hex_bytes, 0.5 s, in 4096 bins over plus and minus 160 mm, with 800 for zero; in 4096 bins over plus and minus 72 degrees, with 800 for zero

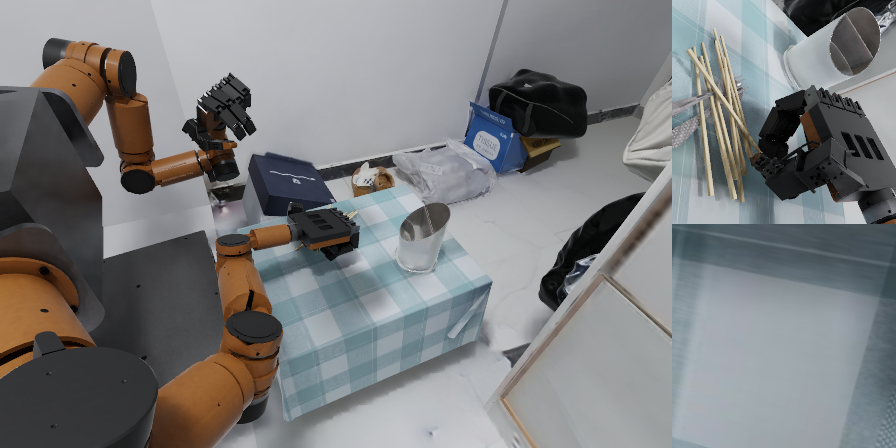R -32 786 707, -14 99 1, -99 -14 10, 18, tips -96 -81 142, -83 -95 139, -60 -112 137, -37 -90 43, -19 -109 35. L -245 488 812, 60 50 -62, 64 -77 0, 31, tips -96 79 144, -91 108 146, -67 125 146, -37 91 43, -19 109 35. Camera 794, 0 70 72, 100 0 0

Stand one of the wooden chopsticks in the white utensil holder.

7FC7FD8018017FF800F167F87DE7D88158237E584C8707DB800800800800800800800800800800800800CD3800800800800800800800800800800800800800800800
